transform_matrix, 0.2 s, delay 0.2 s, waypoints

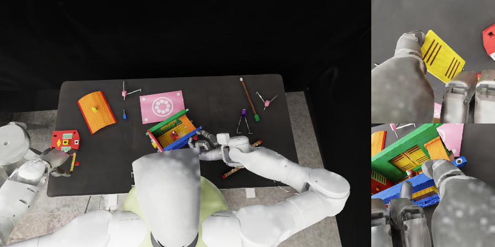R 372 -82 165, 79 59 -15, 61 -75 28, 27, tips -41 -75 199, -37 -107 197, -20 -74 103, 1 -77 96, 20 -84 87. L 278 470 96, -3 0 -100, 100 -5 -3, 70, tips -54 54 203, -55 139 203, -20 74 102, 0 76 96, 18 82 86. Camera 58 -20 1217, 33 -2 -94, -3 -100 1
right matrix: -0.049 0.605 0.795 0.372 0.316 -0.745 0.587 -0.082 0.948 0.280 -0.155 0.165; gripper: 0.027; thumb: -0.041 -0.075 0.199; index: -0.037 -0.107 0.197; middle: -0.020 -0.074 0.103; ring: 0.001 -0.077 0.096; little: 0.020 -0.084 0.087
left matrix: 0.050 0.998 -0.034 0.278 0.999 -0.050 -0.005 0.470 -0.006 -0.034 -0.999 0.096; gripper: 0.070; thumb: -0.054 0.054 0.203; index: -0.055 0.139 0.203; middle: -0.020 0.074 0.102; ring: 0.000 0.076 0.096; little: 0.018 0.082 0.086

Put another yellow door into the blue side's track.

right matrix: -0.125 0.606 0.785 0.376 0.334 -0.720 0.609 -0.076 0.934 0.338 -0.113 0.174; gripper: 0.029
left matrix: 0.045 0.999 -0.027 0.288 0.999 -0.045 -0.001 0.448 -0.003 -0.027 -1.000 0.105; gripper: 0.027
